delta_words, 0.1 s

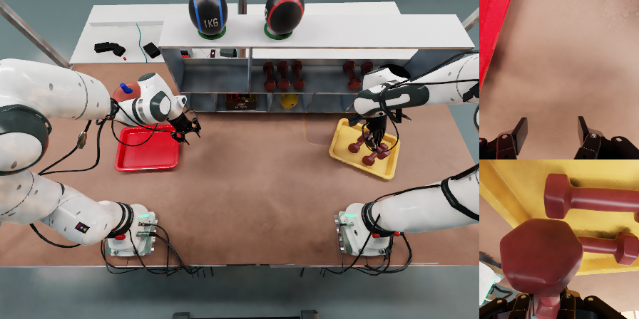R 639 806 357, 35 73 -59, 76 14 63, 27. L -241 835 420, 27 94 -21, 83 -12 55, 63. Camera 935, -1 94 35, 100 1 0

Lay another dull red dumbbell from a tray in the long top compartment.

R up 3 near 3 tipleft 1 close 27 L right 0 tipaway 0
